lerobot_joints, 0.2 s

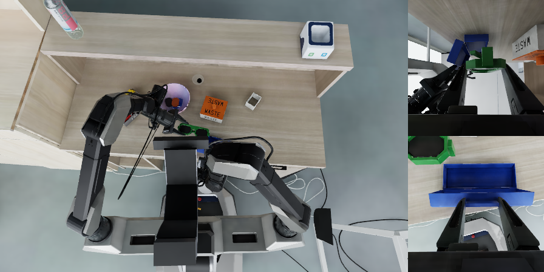R joints 66 131 -42 -25 -63 66, 236 -86 77, 73 -19 -66, -27 -96 -1, 44. L joints -26 135 -92 24 -39 -102, 354 39 88, -19 -69 -70, 96 -26 0, 46. Camera 30 -49 1002, 30 0 -95, -2 -100 -1
{"right_j1.pos": 66.0, "right_j2.pos": 130.9, "right_j3.pos": -42.2, "right_j4.pos": -24.5, "right_j5.pos": -63.0, "right_j6.pos": 66.3, "right_grip.pos": 41, "left_j1.pos": -25.7, "left_j2.pos": 134.8, "left_j3.pos": -92.1, "left_j4.pos": 24.1, "left_j5.pos": -38.6, "left_j6.pos": -102.2, "left_grip.pos": 43}

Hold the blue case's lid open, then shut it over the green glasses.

{"right_j1.pos": 65.9, "right_j2.pos": 131.2, "right_j3.pos": -42.0, "right_j4.pos": -24.8, "right_j5.pos": -63.1, "right_j6.pos": 66.4, "right_grip.pos": 35, "left_j1.pos": -30.5, "left_j2.pos": 137.3, "left_j3.pos": -94.9, "left_j4.pos": 22.6, "left_j5.pos": -37.1, "left_j6.pos": -107.2, "left_grip.pos": 0}
